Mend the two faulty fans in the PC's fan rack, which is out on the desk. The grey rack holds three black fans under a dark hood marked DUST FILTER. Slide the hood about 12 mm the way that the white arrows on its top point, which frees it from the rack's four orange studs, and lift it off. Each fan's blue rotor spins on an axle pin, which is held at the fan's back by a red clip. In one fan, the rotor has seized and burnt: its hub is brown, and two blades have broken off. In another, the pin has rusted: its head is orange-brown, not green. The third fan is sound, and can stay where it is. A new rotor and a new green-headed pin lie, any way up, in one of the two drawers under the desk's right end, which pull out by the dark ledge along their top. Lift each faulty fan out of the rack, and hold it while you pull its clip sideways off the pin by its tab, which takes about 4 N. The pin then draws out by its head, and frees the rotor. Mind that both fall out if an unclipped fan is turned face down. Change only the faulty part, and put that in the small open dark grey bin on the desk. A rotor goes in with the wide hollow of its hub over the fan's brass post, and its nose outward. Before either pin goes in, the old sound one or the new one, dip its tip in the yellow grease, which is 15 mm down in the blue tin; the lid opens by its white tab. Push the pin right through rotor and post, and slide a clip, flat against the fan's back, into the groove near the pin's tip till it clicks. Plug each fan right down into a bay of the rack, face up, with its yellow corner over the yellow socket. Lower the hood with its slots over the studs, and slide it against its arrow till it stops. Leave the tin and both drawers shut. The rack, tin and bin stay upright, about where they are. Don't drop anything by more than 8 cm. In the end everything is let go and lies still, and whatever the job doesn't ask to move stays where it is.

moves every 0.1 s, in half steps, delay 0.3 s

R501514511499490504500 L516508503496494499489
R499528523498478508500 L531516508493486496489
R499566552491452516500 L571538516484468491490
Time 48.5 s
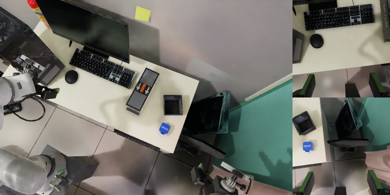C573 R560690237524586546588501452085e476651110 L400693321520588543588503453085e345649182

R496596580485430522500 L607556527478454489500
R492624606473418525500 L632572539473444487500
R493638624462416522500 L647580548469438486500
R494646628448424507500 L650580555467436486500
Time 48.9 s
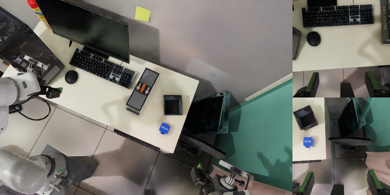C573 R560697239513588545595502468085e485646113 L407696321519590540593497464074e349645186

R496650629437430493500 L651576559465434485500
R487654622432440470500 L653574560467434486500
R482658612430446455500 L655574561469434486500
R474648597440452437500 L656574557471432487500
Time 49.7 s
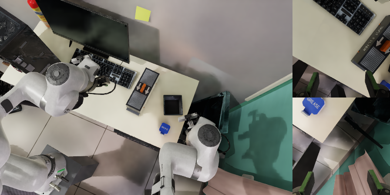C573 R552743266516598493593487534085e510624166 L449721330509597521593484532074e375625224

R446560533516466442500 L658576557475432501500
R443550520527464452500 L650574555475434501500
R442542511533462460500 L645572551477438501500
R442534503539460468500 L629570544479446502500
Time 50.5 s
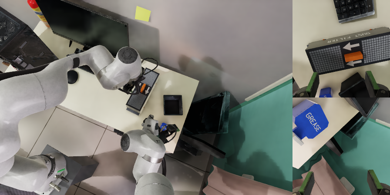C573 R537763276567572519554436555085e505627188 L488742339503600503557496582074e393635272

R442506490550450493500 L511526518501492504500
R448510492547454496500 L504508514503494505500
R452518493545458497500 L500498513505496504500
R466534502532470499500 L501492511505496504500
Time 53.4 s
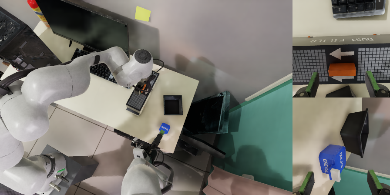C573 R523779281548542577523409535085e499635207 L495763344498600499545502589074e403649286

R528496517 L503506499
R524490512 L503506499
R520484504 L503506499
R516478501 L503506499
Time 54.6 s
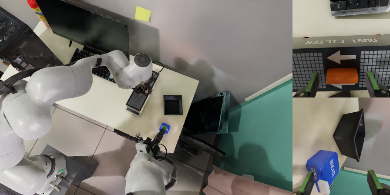C573 R526777287548541577525409533085e501636208 L496768344500600500545500589074e404650287

R517478493 L496496499
R511480493 L496498499
R506486495
R501494496
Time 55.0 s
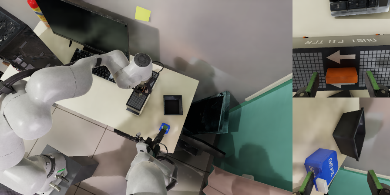C573 R528776286549543576524410536085e502635206 L496767344500600500545500589074e404650286

hold
R498506499
R497506501
R499506504
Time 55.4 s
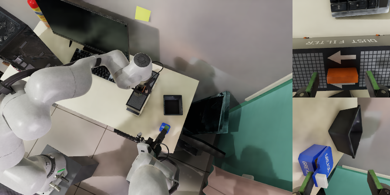C573 R529774286549543576523410536085e503633203 L496767344500600500545500589074e404650286

R499506504
R499506504
R499506504
R499506504
R499506504
R499498504 L502500501500500500460
R500488506 L502500501500500500460
R504476514 L502500501500500500460
R507464519 L502500501500500500460
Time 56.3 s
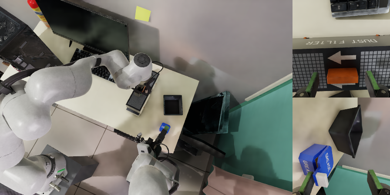C573 R529774285549543576523410536085e503633203 L495767344500600500545500589074e404650286

R513452527 L500500500500500500460
R517440534 L500500500500500500460
R522436543 L500500500500500500460
R527438548
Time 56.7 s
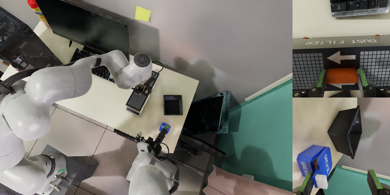C573 R529773287549543576523410536085e503633202 L495767344500600500545500589050e404650286

R530448553 L497500495
R531460556 L493498487
R527472548 L490498484
R522482538 L488498479
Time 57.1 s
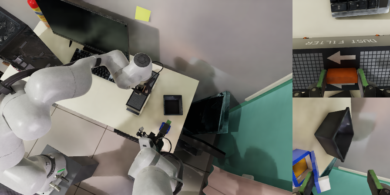C573 R532765293549543576523410536085e504631199 L495767344500600500545500589050e404650286

R513490525 L489498480
R506496514 L491498482
R503500509 L494498486
R501502509 L495498490
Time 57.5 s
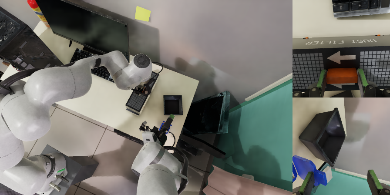C573 R535762299549542576523409535085e506630198 L495767343500600500545500589050e404649285

R501502509 L496498492
R501502509 L498498493
R502502507 L497498495
R503502505 L497498495
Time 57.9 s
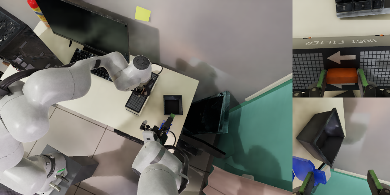C573 R535762299549542576523409535085e506630198 L494767342499600501545500589050e404648285

R501502503 L499498497
hold
hold
hold
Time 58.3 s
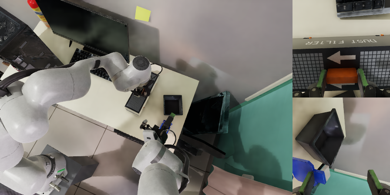C573 R536761300549543576523409536085e506630198 L494767341500600501545499589050e403648284

hold
hold
hold
hold
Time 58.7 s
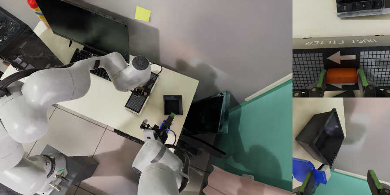C573 R536762300549543576523410536085e506631198 L494767341500600501545499589050e403648284

hold
R490492486 L499494497
R482484471 L497490497
R444484439497502497460 L497482497
R409482407492506493460 L497476497
R374496386487510488460 L498468499
R356504378486512483473 L499462502
R356526376489516482487 L503464505
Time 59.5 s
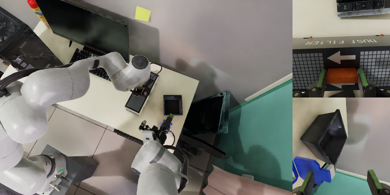C573 R531764296550546574523411539071e504630197 L494765341501600500544500590050e403647284

R366544377493520481500 L503468505
R383570384503522482500 L505480506
R393594392512520483500 L505488506
R404620410524508489500 L504494508
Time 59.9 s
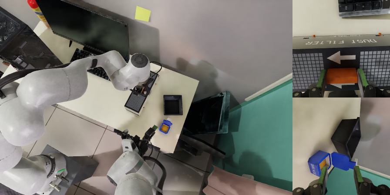C573 R507767280557548567521413544044e495631196 L494761341501600500544500590050e402645282

R408636425534498492500 L504498508
R415636444537480495500 L506498508
R419626458537466497500 L506498508
R426602481534456498500 L506498508
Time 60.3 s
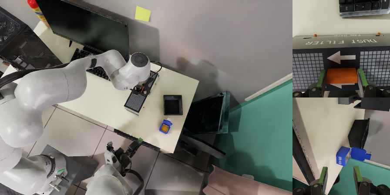C573 R490780267561539569517408536043e480641206 L493760340500600500544500590050e401644281

R439580502531452501500 L506496508
R472544531523464501500 L508498509
R499514552516478501500 L506498506
R514492557512490502500 L507502504
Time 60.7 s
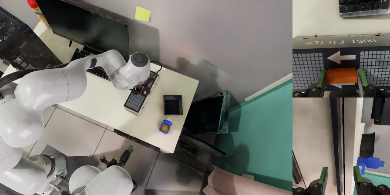C573 R478799261546527584510404526043e464661220 L493759341500600500545500589050e401644281

R519478554510496503500 L505504504
R518478543508498502500 L503506503
R518482535 L503508503
R516484528 L504506501
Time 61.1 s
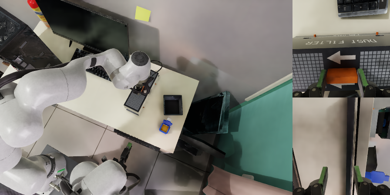C573 R477803268539523589507403522043e459669223 L494758341500600500545500589050e401644281

R514484523 L504506501
R510484516 L501502503
R506484508
R503484503
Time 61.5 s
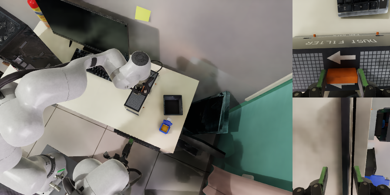C573 R480803274539521590507402520043e461670224 L494759341500600500545500589050e402645282

R504484501
R504484501
R504484501
R503484499
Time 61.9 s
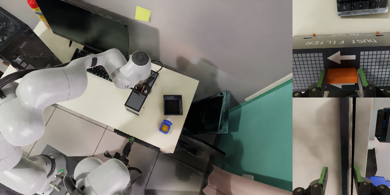C573 R480803275539521590507402520043e461670224 L494759341500600499545500589050e402645282

R503486497
R502488494
R501492496
R501496498
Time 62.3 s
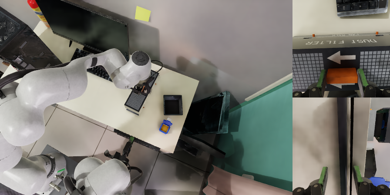C573 R480802275539520590507402519043e462669224 L494759342500600500545500589050e402645282

hold
hold
hold
hold
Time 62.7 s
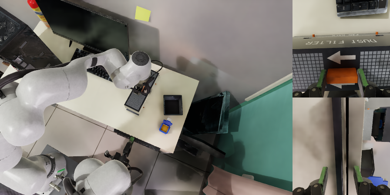C573 R481800275538521590507402519043e462667223 L494759342500600500545500589050e402645282

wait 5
R498504499499500502460 L501480498
R498504499499500502460 L501462498
R498502499500500500460 L494420498500502500490
R500502500500500500471 L489382496497506501490
R500500500502500501485 L442390490497538501490
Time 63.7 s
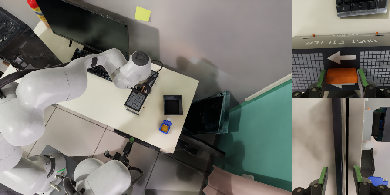C573 R481800275538521590508402520029e462667223 L494758342500600500545500589050e401644281

R500500500502500501486 L398412485496568499490
R500500500502500501486 L357454481494590498490
R500500500502500501486 L328486474494598500490
R495500490 L321502470494602500490
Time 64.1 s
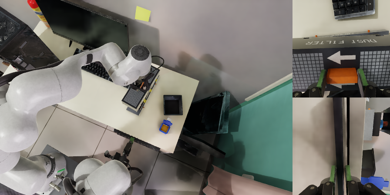C573 R481801274538521590508402520014e462667223 L492745343499600502555499584050e398640277

R490500478 L328506468497604497490
R483500461 L337502466499602496490
R483500461 L384498470501572496490
R475500444 L383496472503574497490
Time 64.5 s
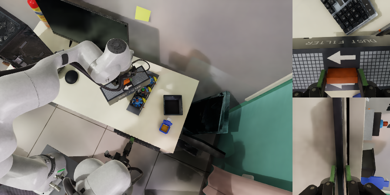C573 R481801274538521590508402520014e462667223 L466742343498600498592503539050e388631266

R465500416 L378500475502582494490
R454500392 L362504478500594494490
R460500406 L388504484502570494490
R455500394 L408538486504554495490
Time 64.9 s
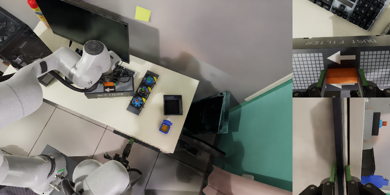C573 R479801271538521590508402519014e460668222 L447742340497600498600503495050e383627255

R451500388 L431572485504544493490
R447500375 L459600485502530492490
R441500365 L476614488500516494490
R441498360 L490606497499506496490
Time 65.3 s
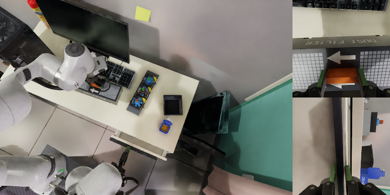C573 R474801260538521590508402519014e456669219 L432745339497600498593502464050e381625249

R441498360 L501596504
R443498367 L503576509
R447498375 L503560509
R454500392 L501544509
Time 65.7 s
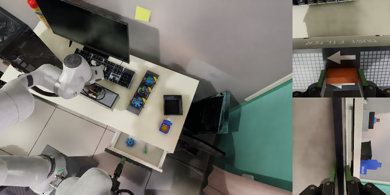C573 R467801243538521590508402519014e449672214 L428759337498600499589501454050e380626253

R460500406 L501534509
R470500428 L501522509
R477500445 L501514509
R483500461 L502510507
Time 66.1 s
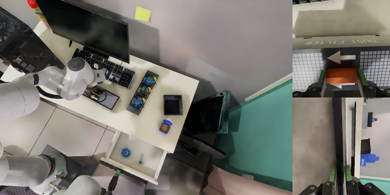C573 R460801226536521591508402519014e442675207 L428768337498600498588500453050e381628261

R488500471 L502508507
R489500476 L502508507
R491500476 L502508507
R491500476 L500508506
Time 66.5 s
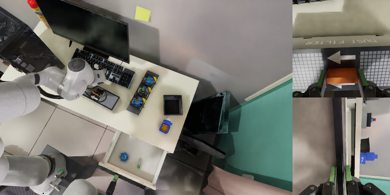C573 R458801222536521591508402519014e439677204 L428768337498600498588500453050e381628262

R490500478 L501508503
R493500483 L500506500
R496500492
hold
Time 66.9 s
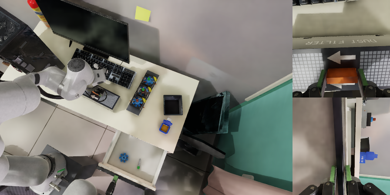C573 R458801220537521591508402519014e439677204 L428769338499600499589500455050e381628262

R501500504
R503500505
R503500505
R503500505
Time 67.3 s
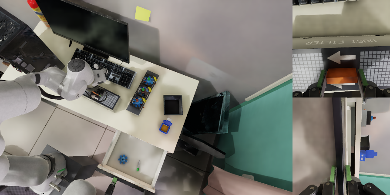C573 R457801219538521590509402519014e438678204 L428770338499600499589500455050e381629263

R503500505
R503500505
R503500505
R503500505
R503500505
R501500503 L500496500500500500524
R500500500 L500496500500500500524
R500500500499500497540 L500496500500500500524
R500500500499500497540 L500496500500500500518
R500500500499500497540 L500482500500500500506
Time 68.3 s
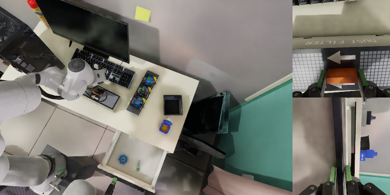C573 R457801219538521590509402519014e438678204 L428770338499600499589500455056e381628263

R503500499499500497540 L500468500
R505500497499500497537 L500446500
R505500497499500497526 L499428496
R505500497499500497514 L500424492
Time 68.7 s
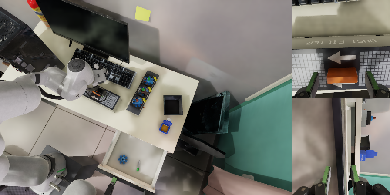C573 R456801219538521590509402519046e438678204 L428769338499600500589500455075e381628262

R505500497 L504428489
R505498497 L504446487496504499500
R505498497 L506464487494504498500
R503498497 L506482487493504496500
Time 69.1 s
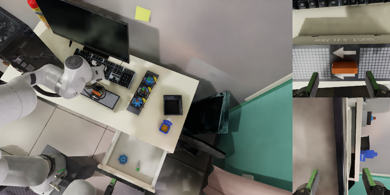C573 R456801219538521590508402519071e438678204 L428761339498600501590502456075e380626256

L506492487493504496500
L506498487493504496500
L505498489492504498500
L505498489492504498500
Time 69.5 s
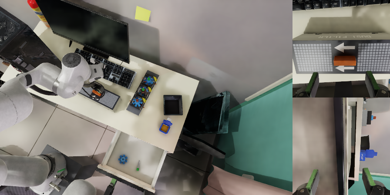C573 R457801219539521590508402519071e438678204 L427755339498600502590503456075e380625251

L505498489492504498500
L507498492495504496500
L506498495
L503498499
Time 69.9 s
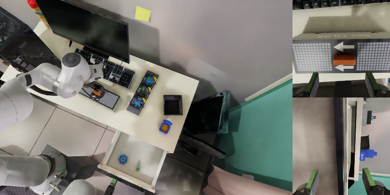C573 R457801219539521590507402519071e438678204 L427755338498600501590502456075e380625251

hold
hold
hold
hold
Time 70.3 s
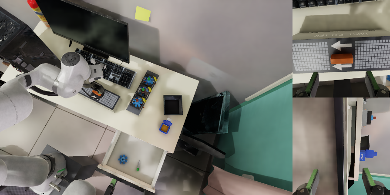C573 R457801218539521590507402519071e438678204 L428755338500600499589500454075e380625251

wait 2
R499486497492500506500 L514500502500498500510
R496474492482500509500 L532502504500500500510
R494442492475500513500 L575504507500498500510
R495412496471500514500 L613508512
R510382507468508515462 L648516516
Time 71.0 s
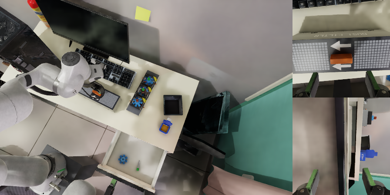C573 R457801218538522590508403521071e439676204 L429755338500600500589500454080e380625251

R524364516469516518462 L666526524
R562374536473542525463 L673534529
R592390554480564530477 L674538533
R610410565485580529491 L673540535
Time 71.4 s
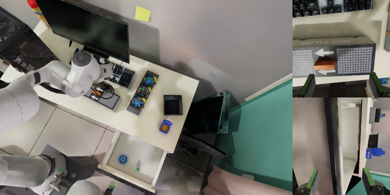C573 R456791213540541582518409537057e454657203 L446752337500600501589500454085e383627256

R611426568487588529500 L672540534
R600436562489590528500 L663542534
R590440561491590529500 L654544535
R580442558491590529500 L625564535501496504500
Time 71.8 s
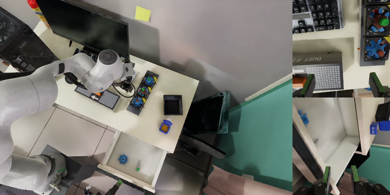C573 R470779217562557554546418534034e477634191 L471753339501600500588499453085e390633269

R574448559491592529500 L601582533503496505500
R570452557489594530500 L564594528503494505500
R564456557488594532500 L537596524503494505500
R557458560487596536500 L519580520505494506500
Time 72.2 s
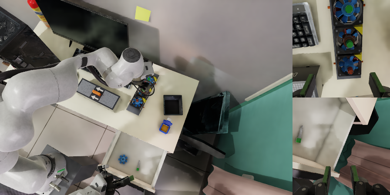C573 R482772223571567521566426513033e488626176 L489755341502600499588498453085e398641279

R557456560487596536500 L512564521505496504500
R561450559486594538500 L511546518508496502500
R561446559488594538500 L512536516508496502500
R566440558491592541500 L510532514508496502500
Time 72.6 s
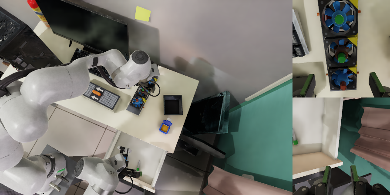C573 R493766230556580479576441474033e493624172 L494765342500600496588498453085e403648285

R570436559493592544500 L510532514508496502500
R577432562498590547500 L510532514508496502500
R584428561501588551500 L510532514508496502500
R591422564507586552500 L512530510506496502500
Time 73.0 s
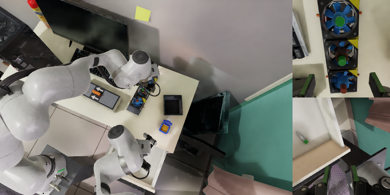C573 R501759238520588456565455439033e499624174 L495765342500600496588498453085e404649286

R598418564510584555500 L509522505
R605412566514582557500 L505512504
R611408566518582556500 L501502504
R616410565521578555500 L499496504
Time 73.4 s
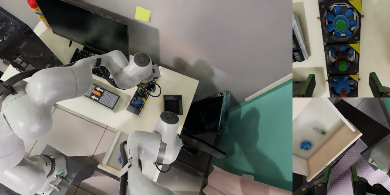C573 R512749247475589461538472412033e505624175 L496769344499600499589500455085e405650286

R618414564523572553500 L497494501
R610426557523562549500 L496494499
R604438551520552544500 L495496496
R589454542516540536500 L495496496
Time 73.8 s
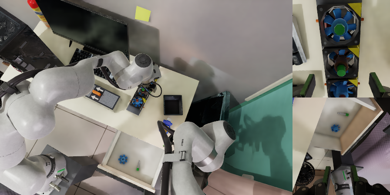C573 R527734257440580492501491400033e510624174 L496770344500600500589500455085e406652287

R577466536512532529500 L495496496
R559478525508522521500 L495496496
R547486517505514516500 L495496496
R535494509503506511500 L495496496
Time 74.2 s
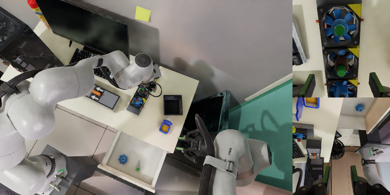C573 R538724264428567518475500403033e514624174 L496770345500600500589500455085e406652287

R529500503500502508500 L495496496
R525504501500500506500 L495496496
R523506499 L495498496
R523506499 L495498496
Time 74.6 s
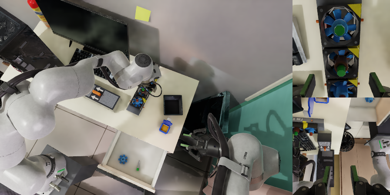C573 R541722266426563525469501405033e516625175 L496770345500600500589500455085e406652287

R524506497 L495500496
R523506499 L495500494
R517506499 L495500496
R510504501 L495500496
